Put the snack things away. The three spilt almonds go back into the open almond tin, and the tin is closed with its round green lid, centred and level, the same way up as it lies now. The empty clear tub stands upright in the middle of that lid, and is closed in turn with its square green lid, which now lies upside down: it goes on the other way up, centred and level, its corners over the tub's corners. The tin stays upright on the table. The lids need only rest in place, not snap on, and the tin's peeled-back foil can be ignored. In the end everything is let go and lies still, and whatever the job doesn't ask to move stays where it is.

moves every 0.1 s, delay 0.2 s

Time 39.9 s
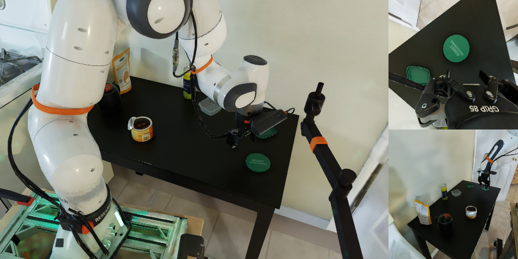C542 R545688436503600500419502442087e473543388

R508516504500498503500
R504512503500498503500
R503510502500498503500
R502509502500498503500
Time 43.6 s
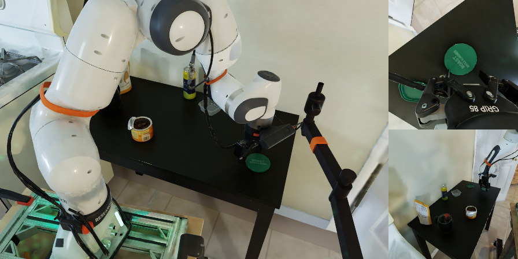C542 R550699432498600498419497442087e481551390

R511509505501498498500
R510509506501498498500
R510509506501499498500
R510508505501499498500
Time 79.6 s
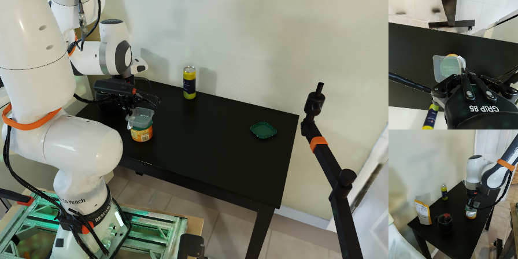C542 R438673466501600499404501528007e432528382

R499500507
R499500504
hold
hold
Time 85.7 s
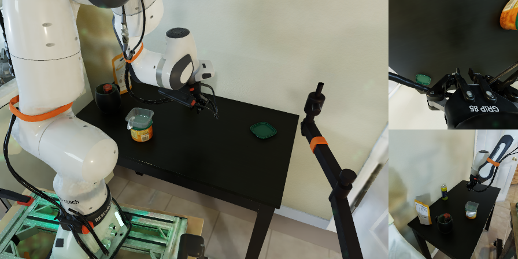C542 R504673471517596521423499564033e449533389

R597531519507519492500
R594532520506518491500
R591533520505517491500
R578532519504515493500
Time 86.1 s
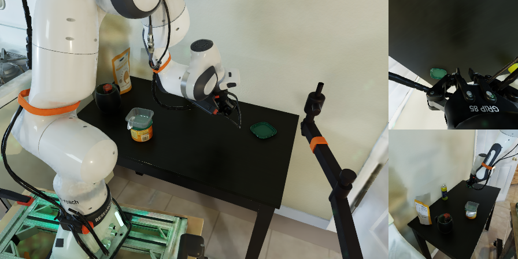C542 R532678472529593524436499577033e459541399

R565530519504512494500
R545526518503508496500
R531523515502505498500
R519516511501504499500
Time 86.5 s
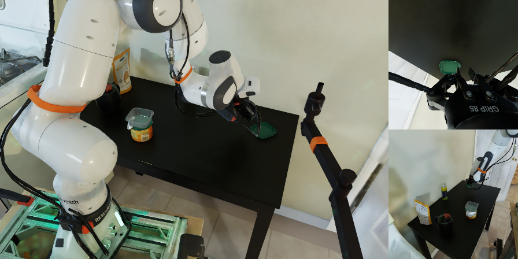C542 R554685474538589524448500585033e467552408

R511511509
R506507508
R504505507
R503505506
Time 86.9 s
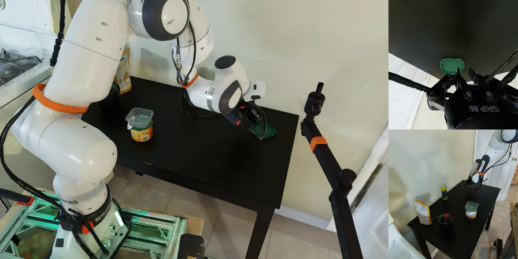C542 R559689476540588523450500586033e470558411

R502506505
R502506504
R501505503
R500503502
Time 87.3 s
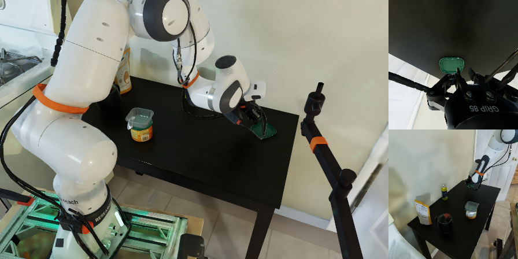C542 R560689477541588524451499587033e471558412

hold
hold
R499499499
R499499498
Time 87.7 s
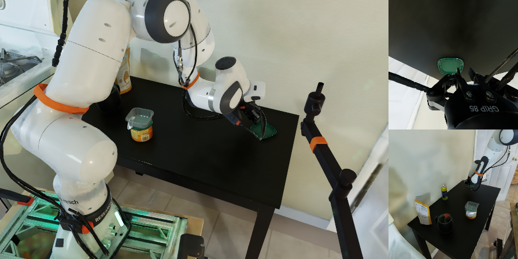C542 R560690478541588524451499587033e471560413

R499499498
R499499498
R499499498
hold
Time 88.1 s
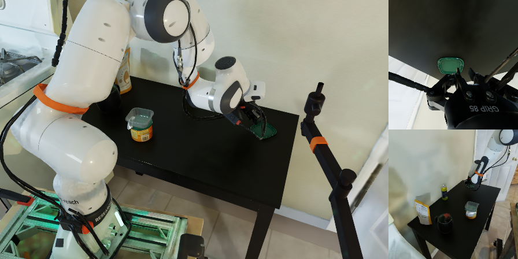C542 R560690478541588523451500587033e471560413

hold
hold
R499498500
R499498500
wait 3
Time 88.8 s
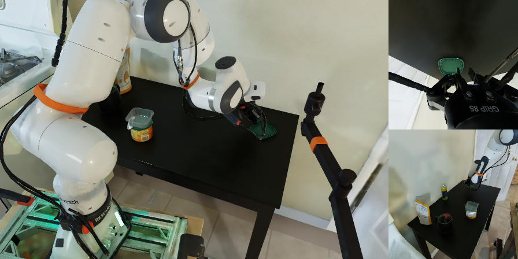C542 R560690477541588523451500587033e471560413

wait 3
R501505500
R504510502
R506515503
R509520505500499500500
R510521506
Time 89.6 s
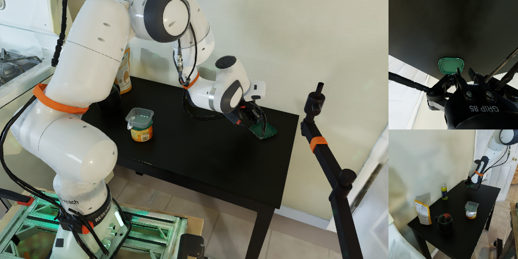C542 R560690477541589523451500587033e471560413

R511521507
R510518507
R509515507
R508512507
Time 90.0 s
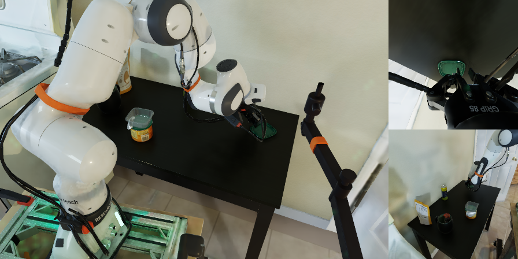C542 R561694477540589522451501587033e472562414

R507510507
R507508506
R506508506
R506507505
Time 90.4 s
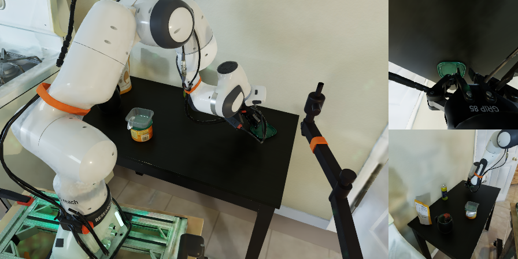C542 R562696477540589522451501587033e473564414

R506507505
R505506504
R504504503
R503502503
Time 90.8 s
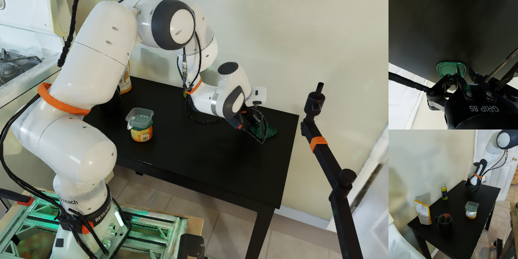C542 R562697478540589522451500587033e474565415

R500502501
R499502500
R498502499
R498502499
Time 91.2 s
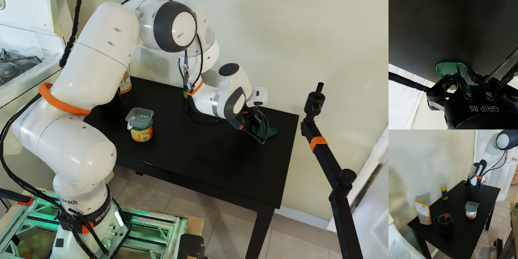C542 R564697479541588523451500587033e475566415

R498503499
R498504499
R498504499
R498504499
R498504499
R498504499
R498504499
R498504499
R498504499
R498504499
R498504499499499500467
R498504499499499500467
R498504498499500500470
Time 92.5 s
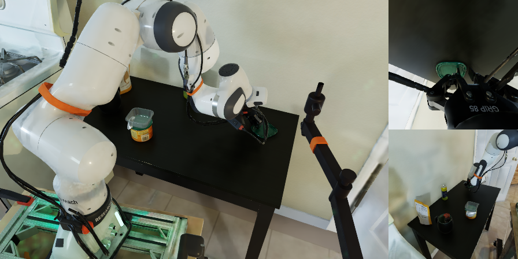C542 R564697479541588523451500587032e475566415

R497505498499500501480
R498505497499500501490
R498505496499500501491
R498505496499500501491
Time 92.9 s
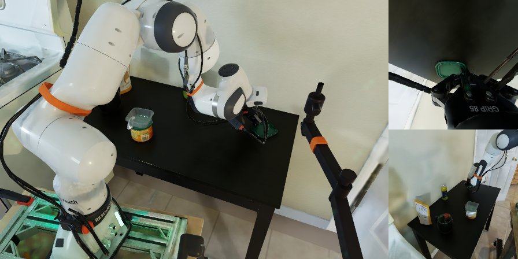C542 R564697480541588524450499587009e475566415

R498505496
R497505496
R497505496
R497505496
R497505496
R497505496
R497505496
R497505496
R497505496
R497505496
R497505496
R497505496
R497499496
R496493496
R486485496495502507491
R477477495492504513491
R458470495486507524491
R443464495482509532491
R430462495480512540491
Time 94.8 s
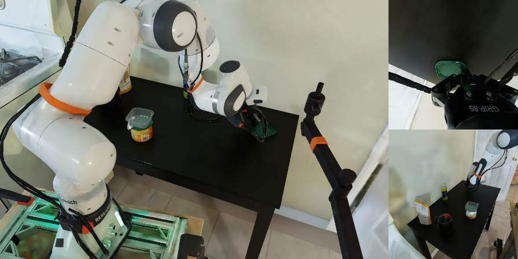C542 R561696480536591520452500588009e474564413

R443467497485510532491
R438471498485511536491
R454482497489508527491
R441484497488510536491
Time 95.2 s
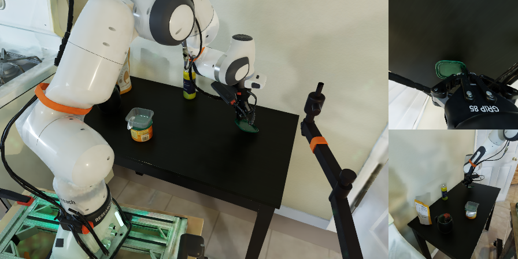C542 R544689479504600500461501592009e473557409

R428485499486513545491
R413485501484515554491
R409486505485516558491
R413490508487517557491
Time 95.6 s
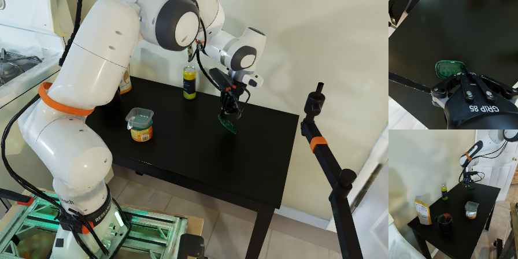C542 R524684477466593488470501595009e477561408

R417492508488516555491
R429494508490514547491
R439493508492512541491
R452492508494509532491
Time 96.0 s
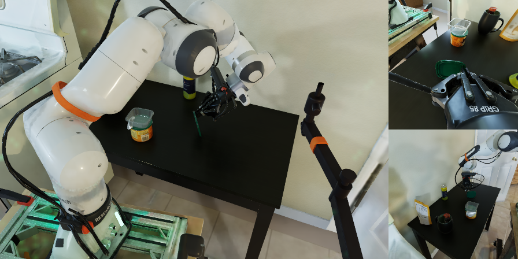C542 R498683477420558488485498599009e487576409

R461490507494507526491
R473492507495505518491
R482495506495504512492
R489498505496502507492
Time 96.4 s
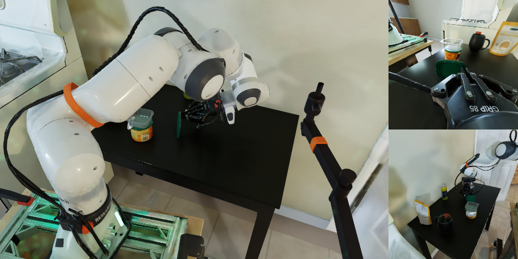C542 R483684477404529495494497600009e492589409

R494500504496501505492
R495502504496501503492
R495503504496501502492
R495503504496501501492
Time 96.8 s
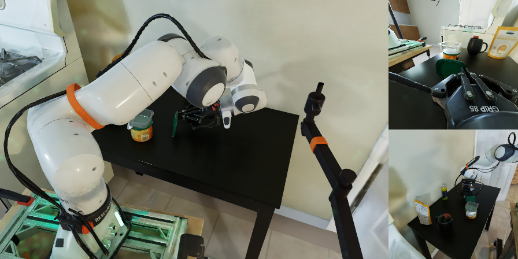C542 R481685478403522497496497600008e493592409

R495503503496501501492
R495503503496501501492
R495503503496501501492
R495503503496500501492
R495503503496500501492
R495503503496500501492
R495503503496500500492
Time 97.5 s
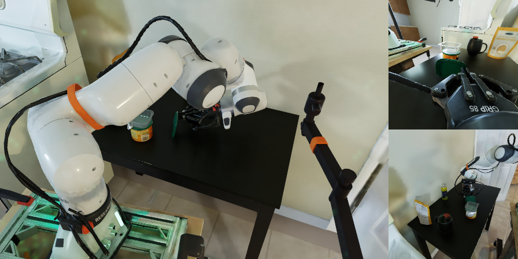C542 R481685478402521497496497600008e494594409

R495503503496501500492
R495503503496501500492
R495503503496501500540
R495502503496500500540
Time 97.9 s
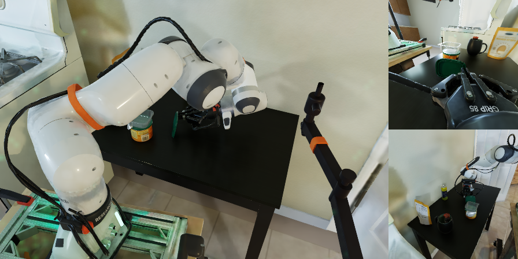C542 R481685478402521497496497600008e494594409

R496502502497500500540
R498498503498500499540
R501495503500500499540
R503494502500500499540
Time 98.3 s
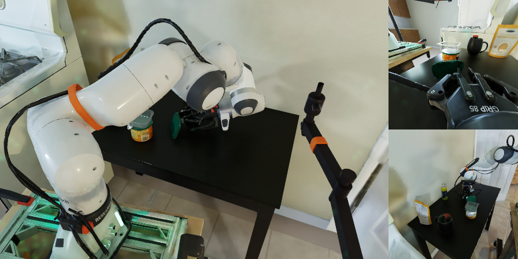C542 R479687478402520496496500600034e493595409

R503494500500500500540
R502495498500500500530
R500495497500500501521
R499496496500500501512
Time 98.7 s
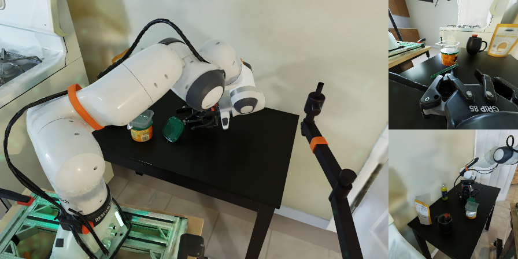C542 R480687480402521497497501600071e493596410

R498496496
R498497496
R498497496
R498498497
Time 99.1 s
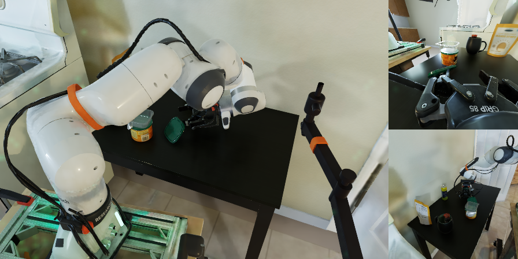C542 R480686480402521497497501600087e493595410

R498498498
R499499498
hold
hold
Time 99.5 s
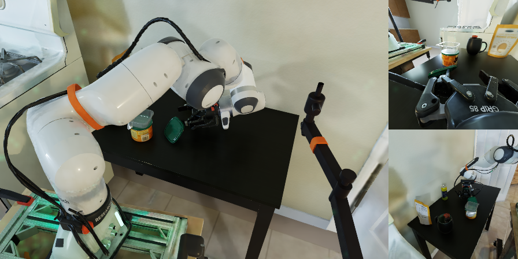C542 R480686479402520496496501600087e493595410

R505503501501500497500
R509506502501500494500
R515512502502500487500
R521518503502499481500
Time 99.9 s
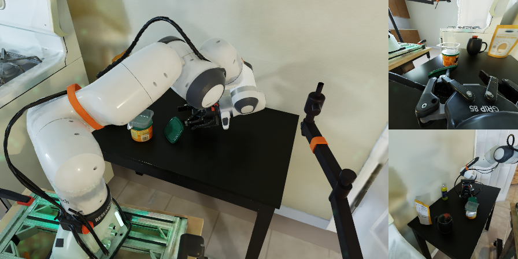C542 R480685479402520497497501600087e493594410

R524524501502498473500
R524527500502497468500
R524525499503496463500
R525521498502495461500
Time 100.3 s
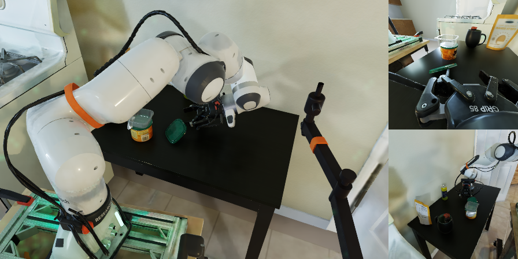C542 R487690480407536500500501600087e492589410

R528513496502495465500
R531507495502495471500
R527502493502495476500
R523501492502494478500
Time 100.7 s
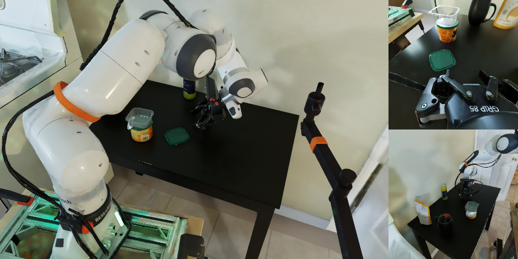C542 R495695481424565499500501600087e485576411

R509498487504491472500
R497494484505488464500
R484494478506486457500
R475492474506484453500
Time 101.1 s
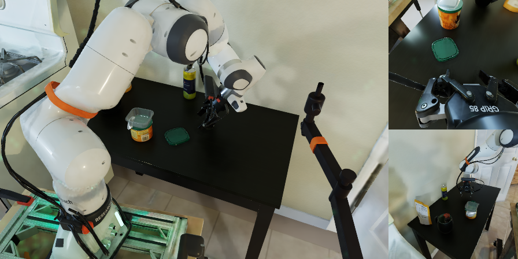C542 R503696479441581499498500600087e478565410

R473494473505486458500
R474496475505488465500
R482498483504491475500
R490498490503493483500
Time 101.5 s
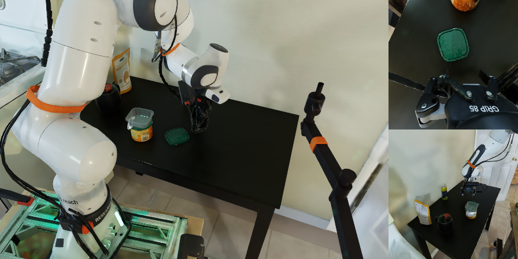C542 R498696473480598497486500599087e462549408

R498497499503495490500
R502496507502496494500
R503496511502497496500
R502496514502497496500
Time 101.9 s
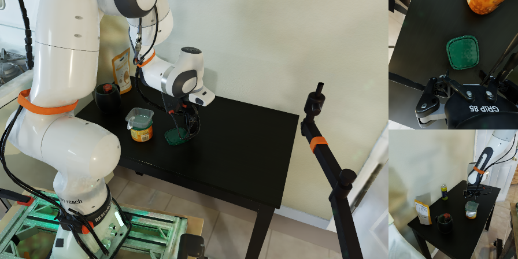C542 R494697466496600498482501598087e453543406

R501497515502497497500
R499497515502497497500
R499498513501497498500
R499498510
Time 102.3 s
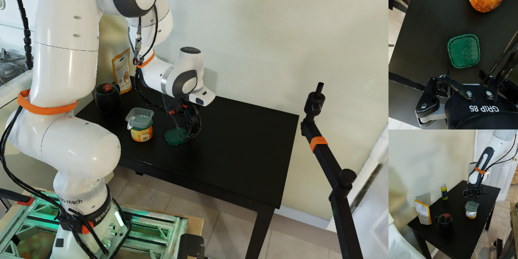C542 R495696466498600499481501598087e453543406

R501499507
R502500505
R502501502
R501502500
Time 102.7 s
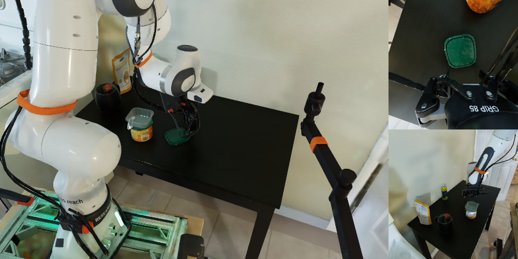C542 R494695469500600500479500598087e452543406

R501503499
R501503499
R501503499
R501503499
R501502500
hold
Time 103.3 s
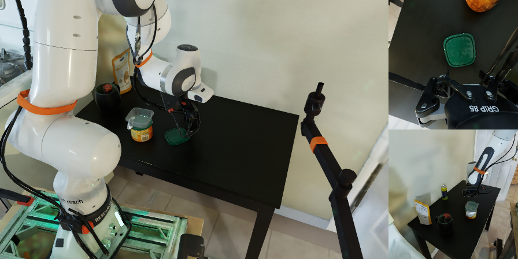C542 R494695469500600500479500598087e452543406

hold
hold
hold
hold
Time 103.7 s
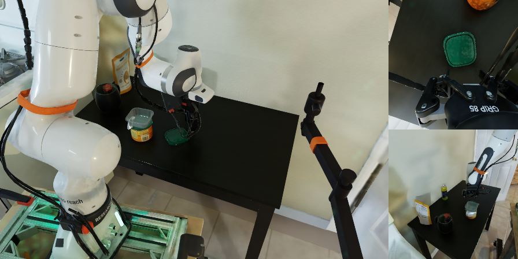C542 R495696469500600500479500598087e453543407

hold
hold
hold
R498497498500498500500
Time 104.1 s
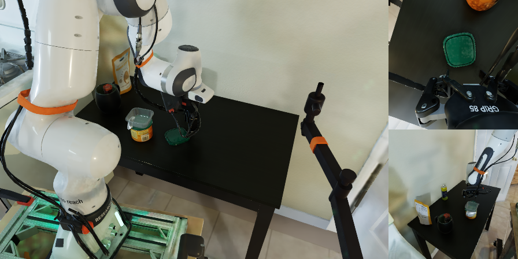C542 R495696469499600500479500598087e453543407

R496495497500495500500
R495497497500490500500
R495498496500485500500
R496502495501481500500
R497506494501479500500
R497511493501484500500
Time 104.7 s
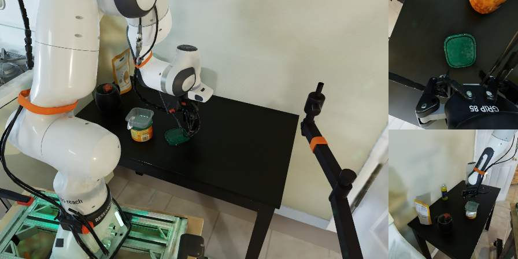C542 R494696470500600499471501596087e453543406

R497516494501490500500
R492514493502494499500
R487511492502496499500
R485507491502497499500
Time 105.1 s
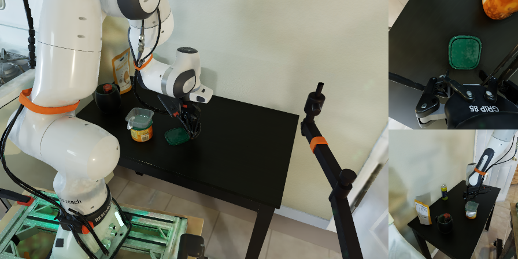C542 R493698468498600498459501591087e455544407

R485503491502497499500
R488501493502498498500
R491500494503498498500
R494499496503499498500
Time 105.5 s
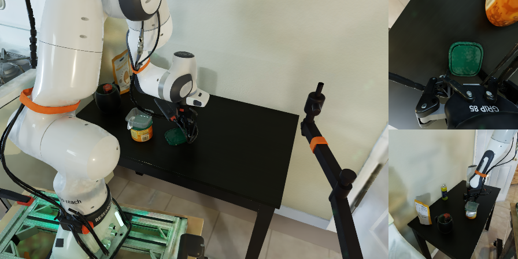C542 R489701467498600497457501590087e455545408

R496498496502499498500
R496498496
R496498496
R496498496
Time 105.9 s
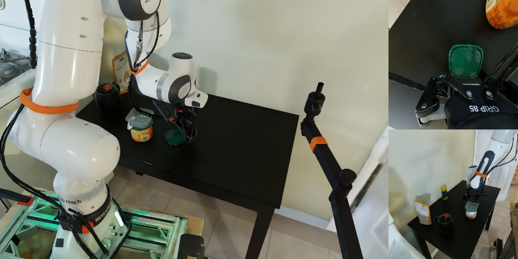C542 R488701466498600498456501590087e454545408

R496498496
R498498496
R500498497
R502498499
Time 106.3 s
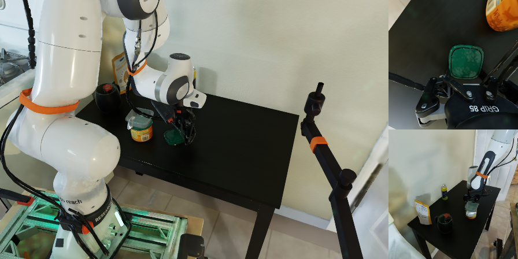C542 R487702466499600499455500589087e454545408

R503498500
R502498501
R501499501
hold
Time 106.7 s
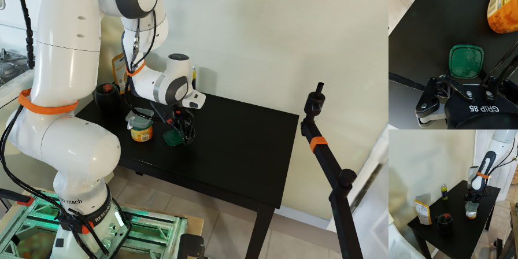C542 R487701465500600499455501589087e453544407

hold
hold
R500500501500500500460
R500500501500500500460
R500500501500500500460
